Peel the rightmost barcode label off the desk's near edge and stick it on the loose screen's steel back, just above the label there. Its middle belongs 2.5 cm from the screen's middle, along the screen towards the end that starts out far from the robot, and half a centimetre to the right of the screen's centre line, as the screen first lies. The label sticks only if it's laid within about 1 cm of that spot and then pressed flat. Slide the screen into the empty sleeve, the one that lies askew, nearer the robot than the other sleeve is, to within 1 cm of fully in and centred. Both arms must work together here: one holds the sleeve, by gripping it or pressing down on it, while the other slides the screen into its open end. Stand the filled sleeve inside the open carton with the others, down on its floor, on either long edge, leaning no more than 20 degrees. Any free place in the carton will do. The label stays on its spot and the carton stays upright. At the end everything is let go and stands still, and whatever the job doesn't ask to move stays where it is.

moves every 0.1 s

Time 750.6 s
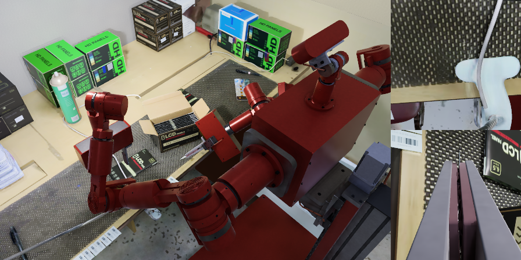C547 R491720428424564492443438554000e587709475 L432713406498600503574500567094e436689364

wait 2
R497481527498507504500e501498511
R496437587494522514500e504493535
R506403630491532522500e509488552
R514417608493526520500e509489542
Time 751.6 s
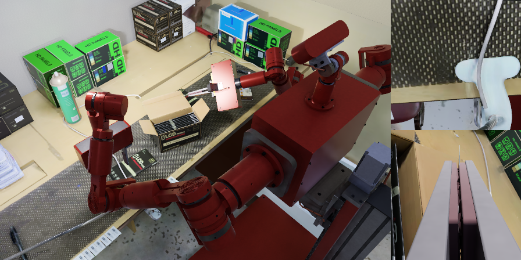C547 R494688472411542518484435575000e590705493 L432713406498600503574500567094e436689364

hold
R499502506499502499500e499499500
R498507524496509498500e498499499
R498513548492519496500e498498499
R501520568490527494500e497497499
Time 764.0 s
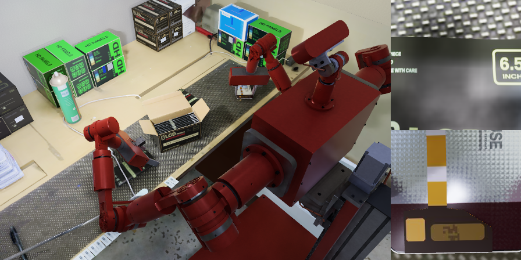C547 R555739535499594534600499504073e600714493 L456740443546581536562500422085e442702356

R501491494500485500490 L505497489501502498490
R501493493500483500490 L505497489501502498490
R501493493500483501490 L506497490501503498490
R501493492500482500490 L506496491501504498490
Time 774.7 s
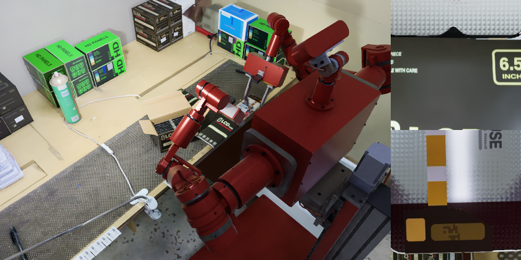C547 R558718497476594474429501570073e612701520 L536718474539582542573501431085e477699399

R498500498
R498500498
R498500498
R498500498
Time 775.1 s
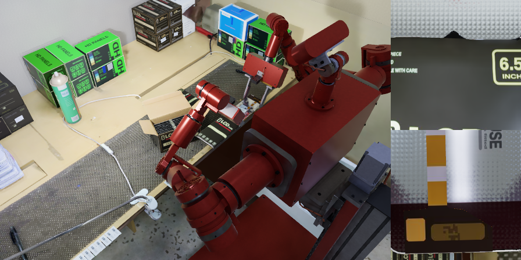C547 R557718497476594474428501570073e611701520 L535718473539582542573501431085e477699399

R498500498
hold
hold
R498500498
R497500498
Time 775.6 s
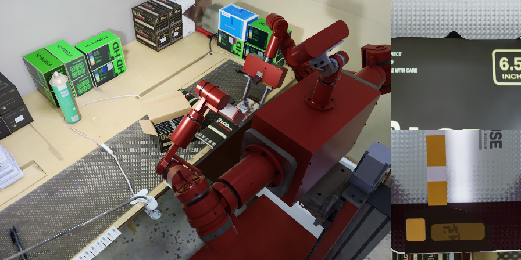C547 R557718496476594475429501570073e611701519 L535719473538582542573501431085e477699399

R497499498
R497499497
R498500498
hold
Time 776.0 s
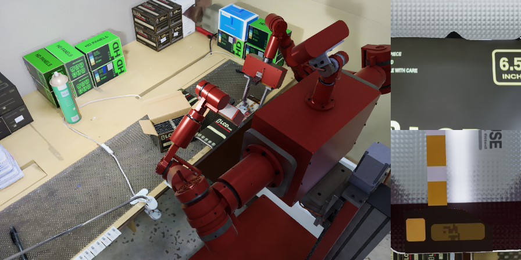C547 R556718496477594475429501570073e610701519 L535719473538583541572501431085e477699399

R499499499
R498499499
R498499499
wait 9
R500500500
R501500501
R501499501
R501499501
R500500501
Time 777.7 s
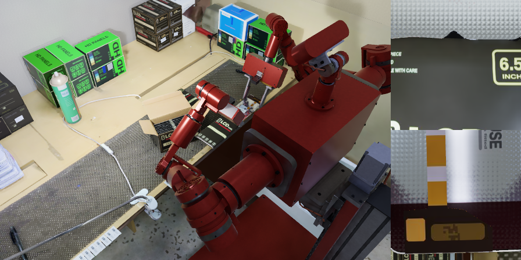C547 R557718497477594475429501570073e611701520 L535719473539582542573501431085e477699399

R501500502
hold
R501500501
R501500502
hold
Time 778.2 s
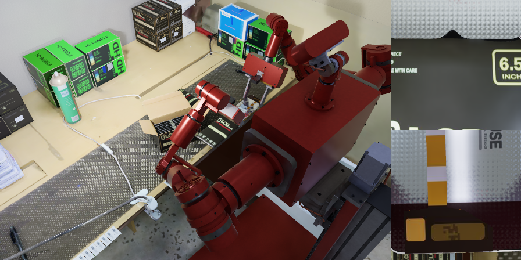C547 R557718497476594474429501570073e612701520 L535719474539582542573501432085e477699399

R501500501
R502500501
R502500502
R502500502
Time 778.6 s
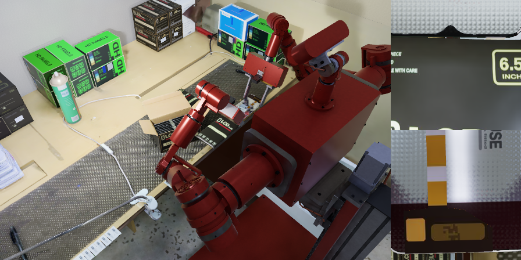C547 R557718497476594474429501571073e612701520 L535719474539582542573501432085e477699399

R502501502
R502501501
R501500501
hold
hold
hold
R500501499
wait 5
R500501499
R499501498
R499501498
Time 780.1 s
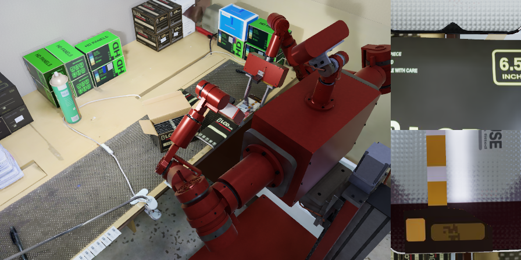C547 R558718497476594474429501570073e613701520 L535719474539582542573501432085e477699399

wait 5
R499501499
R498501498
R498500498
R498500498
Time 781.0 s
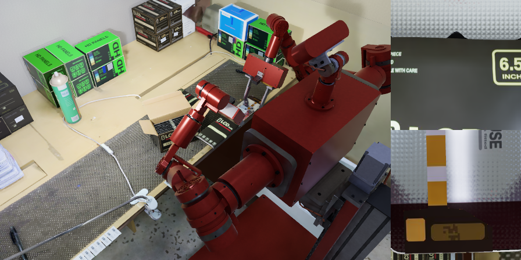C547 R557719497476594474429501570073e612701520 L535719474539582542573501432085e477699399

R498501498
R498501498
R498500499
hold
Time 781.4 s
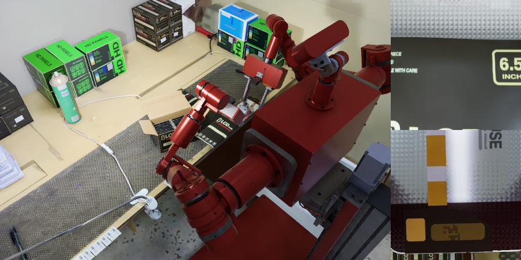C547 R557719496476594474429501570073e612702519 L535719474539582542573501432085e477699399

R499500499
R498500498
R498500498
R498500498
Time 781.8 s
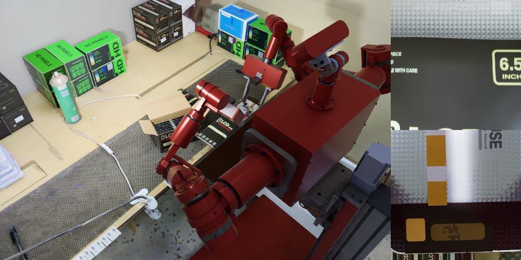C547 R556719495476594474429501570073e611702519 L535719474539582542573501432085e477699399

R498500498
R499500499
R500501499
R500501500
R499500500
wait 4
R497501497
